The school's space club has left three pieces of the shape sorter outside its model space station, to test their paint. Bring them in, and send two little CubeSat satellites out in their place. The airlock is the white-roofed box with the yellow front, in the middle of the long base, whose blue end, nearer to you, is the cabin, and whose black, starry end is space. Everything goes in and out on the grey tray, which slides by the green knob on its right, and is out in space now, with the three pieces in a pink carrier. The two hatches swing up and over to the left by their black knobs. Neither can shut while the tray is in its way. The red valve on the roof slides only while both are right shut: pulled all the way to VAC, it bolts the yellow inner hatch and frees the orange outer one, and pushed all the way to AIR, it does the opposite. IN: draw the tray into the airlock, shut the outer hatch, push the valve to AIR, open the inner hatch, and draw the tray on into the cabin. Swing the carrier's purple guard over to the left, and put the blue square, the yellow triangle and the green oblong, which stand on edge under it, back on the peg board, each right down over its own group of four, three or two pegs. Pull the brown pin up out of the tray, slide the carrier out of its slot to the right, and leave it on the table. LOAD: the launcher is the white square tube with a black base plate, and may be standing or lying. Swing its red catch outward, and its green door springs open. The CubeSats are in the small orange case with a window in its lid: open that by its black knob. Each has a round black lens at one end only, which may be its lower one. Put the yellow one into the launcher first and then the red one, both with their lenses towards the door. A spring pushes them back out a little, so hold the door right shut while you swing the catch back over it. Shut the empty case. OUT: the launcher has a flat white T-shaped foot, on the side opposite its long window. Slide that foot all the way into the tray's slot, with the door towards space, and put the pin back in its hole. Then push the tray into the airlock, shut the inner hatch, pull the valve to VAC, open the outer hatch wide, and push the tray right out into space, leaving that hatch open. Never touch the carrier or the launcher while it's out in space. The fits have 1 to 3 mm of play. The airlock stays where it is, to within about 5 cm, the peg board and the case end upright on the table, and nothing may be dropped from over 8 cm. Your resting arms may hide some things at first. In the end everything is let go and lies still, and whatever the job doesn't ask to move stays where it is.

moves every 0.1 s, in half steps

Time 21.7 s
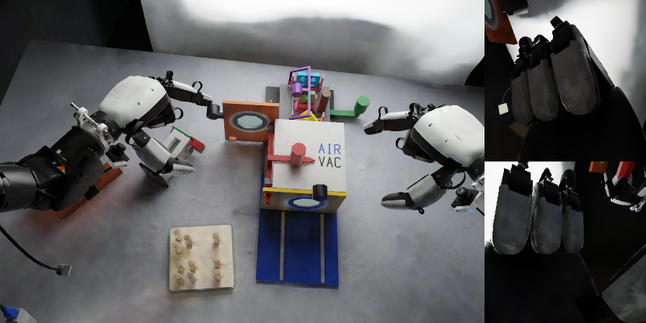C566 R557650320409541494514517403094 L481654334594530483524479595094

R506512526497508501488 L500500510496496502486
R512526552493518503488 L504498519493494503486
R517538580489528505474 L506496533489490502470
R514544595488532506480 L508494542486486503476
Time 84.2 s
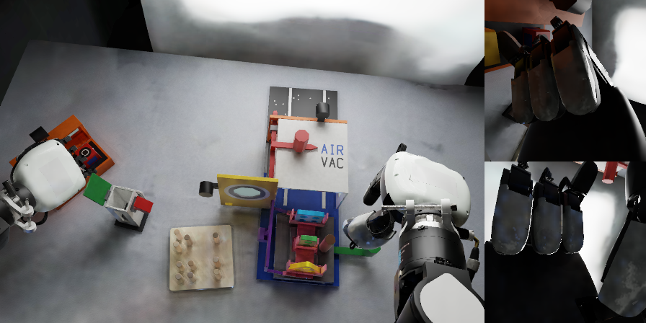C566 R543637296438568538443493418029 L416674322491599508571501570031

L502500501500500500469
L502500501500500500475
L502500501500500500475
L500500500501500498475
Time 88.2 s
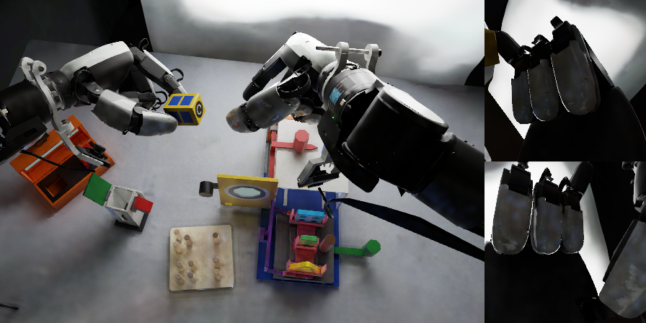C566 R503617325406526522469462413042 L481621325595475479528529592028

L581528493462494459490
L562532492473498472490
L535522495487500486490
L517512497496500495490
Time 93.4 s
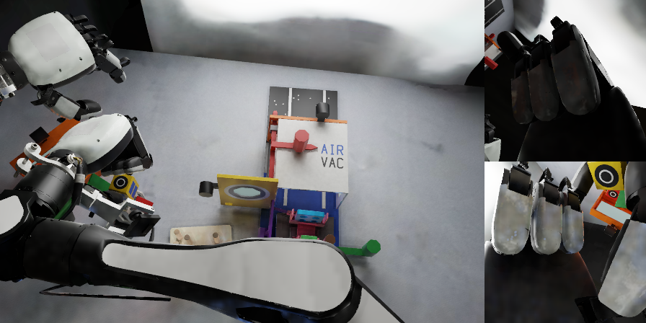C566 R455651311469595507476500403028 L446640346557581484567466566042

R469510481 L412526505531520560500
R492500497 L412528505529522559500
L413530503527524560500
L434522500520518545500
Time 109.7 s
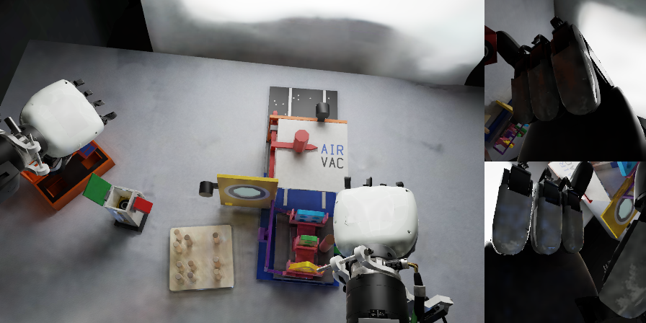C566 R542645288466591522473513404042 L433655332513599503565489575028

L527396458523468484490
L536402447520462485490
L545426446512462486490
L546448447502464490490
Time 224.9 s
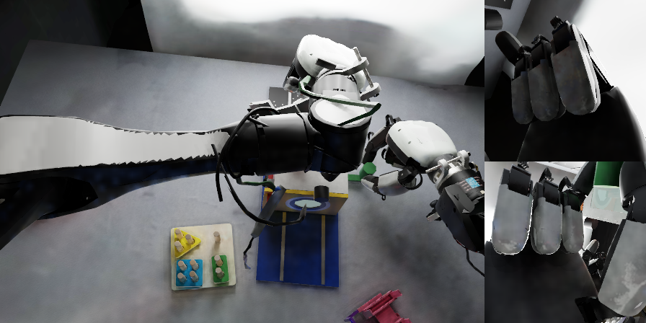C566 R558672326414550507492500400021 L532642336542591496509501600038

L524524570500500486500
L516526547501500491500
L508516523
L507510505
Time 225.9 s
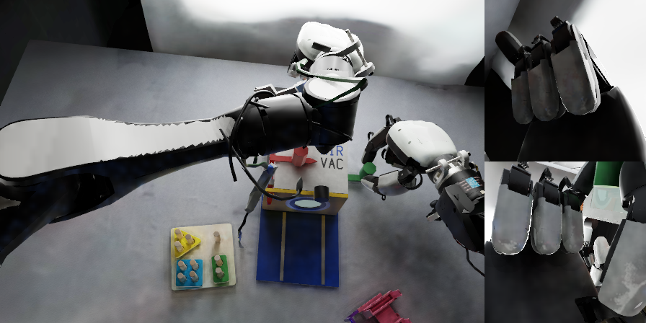C566 R558672326414550507492500400021 L535646346549587496509500600038

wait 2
L499522502
L499544502
L498552499
L498546499
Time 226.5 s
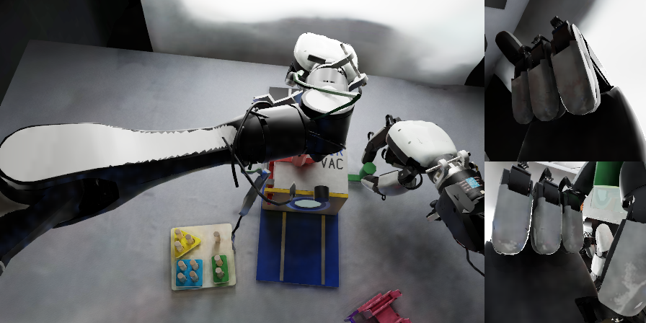C566 R558672326414550507492500400021 L535652346549587496508500600038

L501522498
L501506498
L502498501500500500495
L502498501500500500495
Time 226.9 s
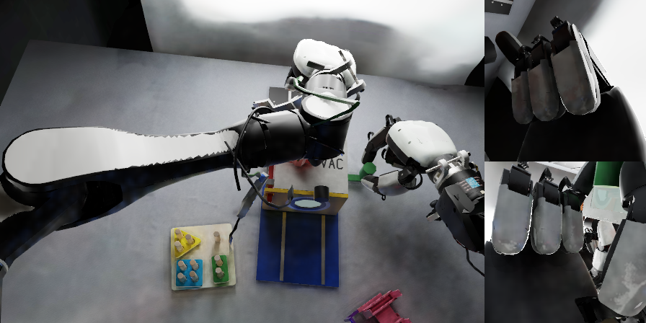C566 R558672326414550507492500400021 L535656346549587496509500600038

L502498501500500500492
L500498500501500498492
L500498500501500498492
L500498500500500500492
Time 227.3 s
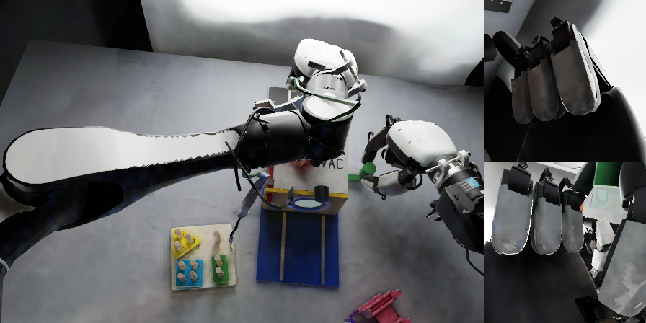C566 R558672326414550507492500400021 L536655346549587496509500600030

L500500500500500500492
L499500502500500500492
L497500501500500500492
L500500500500500500492
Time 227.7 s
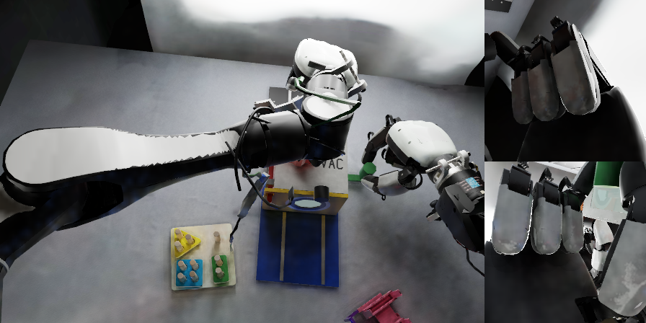C566 R558672326414550507492500400021 L536655346549587496509500600021

L500500500500500500492
L500500500500500500492
L499500502500500500493
L499500502500500500495
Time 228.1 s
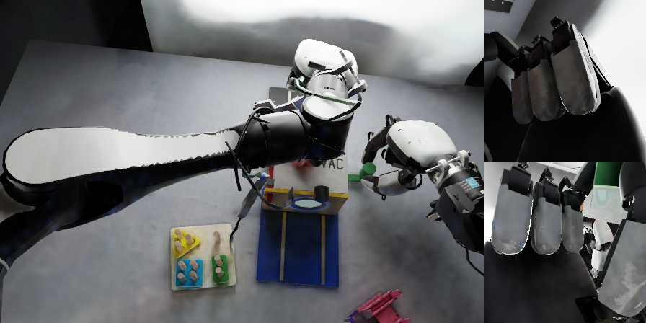C566 R558672326414550507492500400021 L536655346549587496509500600019

L500500500500500500495
L482488502500500500506
L463476504
L444468507
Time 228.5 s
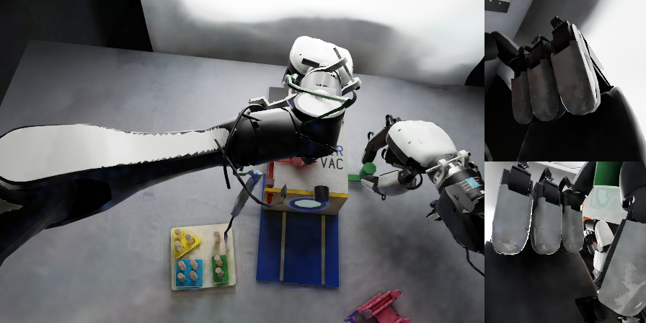C566 R558672326414550507492500400021 L534654346550587495510500600019

L434466508
L427472510
L423478510
L419488512
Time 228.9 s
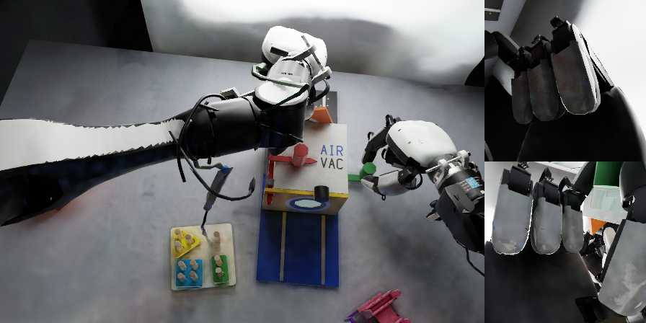C566 R558672326414550507492500400021 L523649347551586495511500599018

L414496511
L412506512
L409510512499496504500
L409520512501494506500
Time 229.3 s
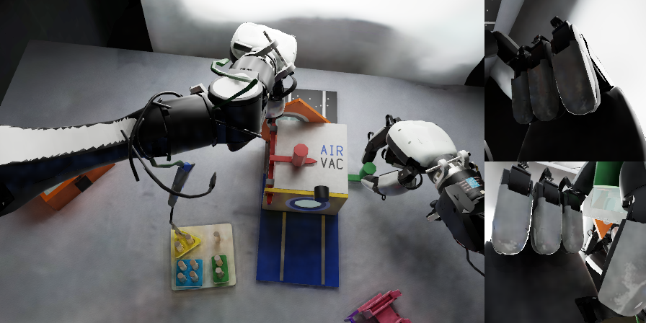C566 R558672326414550507492500400021 L512648347553585494512499599018

L404530512500494507500
L407540511499494509500
L410544511499492509500
L421544509498492510500
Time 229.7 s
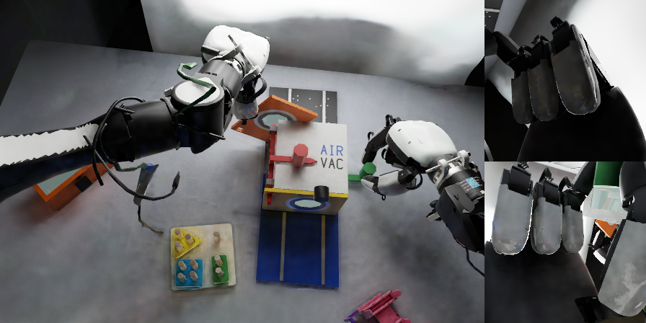C566 R558672326414550507492500400021 L503651348554584495512498599018

L428546509498494513500
L444542507499494509500
L458534508498496506500
L465528505498498506500
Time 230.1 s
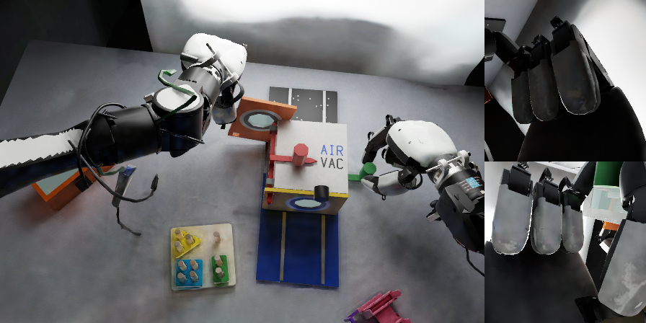C566 R558672326414550507492500400021 L495656349551586496509499600018

L472524505
L475522505
L478522504
L479520505
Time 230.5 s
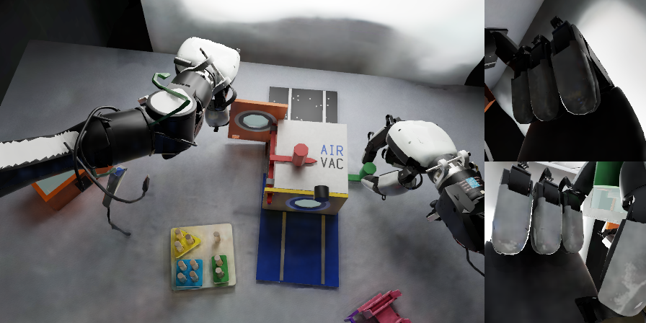C566 R558672326414550507492500400021 L492659349550586495510500600018

L479518505
L485512504
L489508505
L492506504
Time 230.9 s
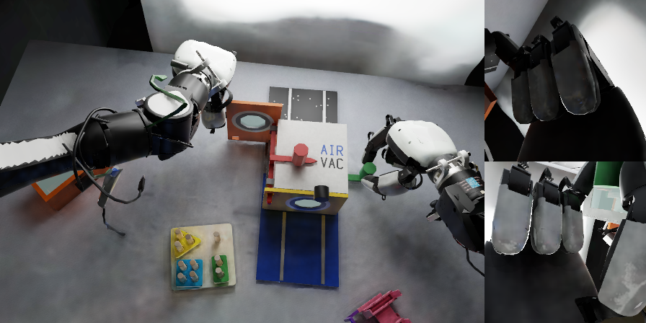C566 R558672326414550507492500400021 L490660350550587495510500600018

L493504503
L493504503
L493504503
L493504503
L495504504
L495504504
L493504503
L493504503
L493504503
L495504504
R504500529 L495504504502498501525
R508500559 L495504504502498501525
R510504580 L494502501501498503518
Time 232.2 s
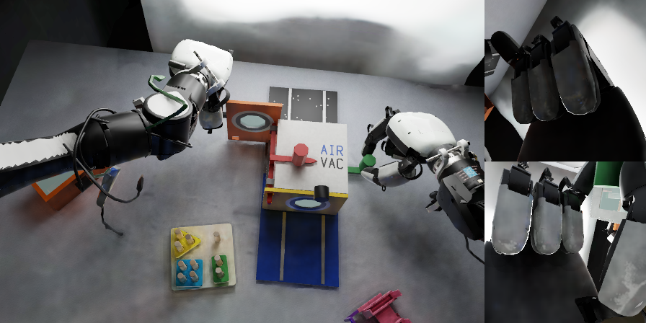C566 R558672332413549506493499400021 L489661351549587497508499600029

R511504586 L505500496498500499511
R507504563 L508498496499502497507
R507504563 L508488496501502498506
R507502568 L505478496500500500505
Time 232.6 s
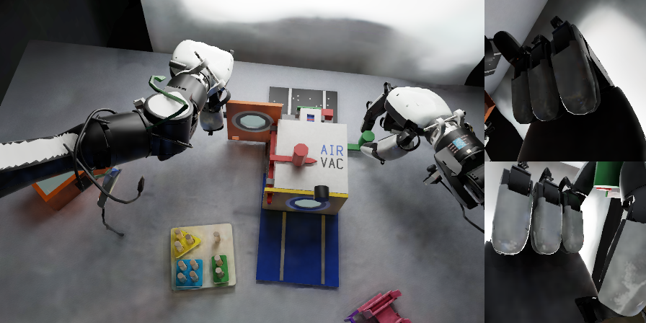C566 R560672344413549506493499400021 L490661350549587496509500600034

R508504559 L504476498
R504504554 L500476500
R503502548 L497476501
R505502545 L497476501
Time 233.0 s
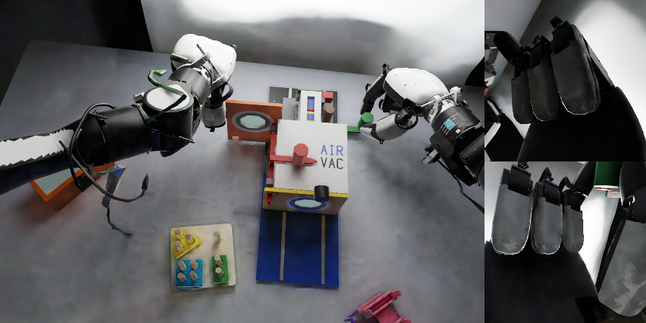C566 R560672353413549506493499400021 L490657350549587496509500600034

R503502538 L497480501
R503502531 L497484501
R501502523 L497488501
R502502518 L497490501
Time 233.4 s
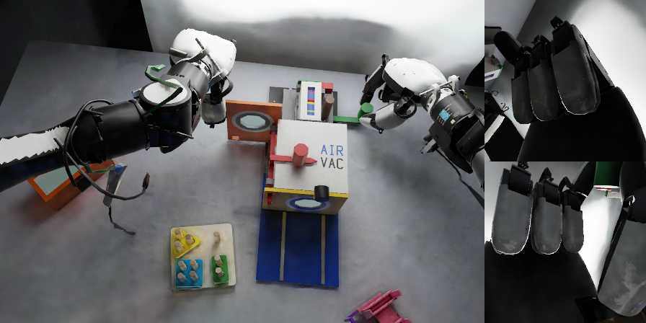C566 R561672357413549506493499400021 L490654350549587496509500600034

R502502518 L497492501
R504502519 L497490501
R504502519 L497490501
R500502517 L497490501
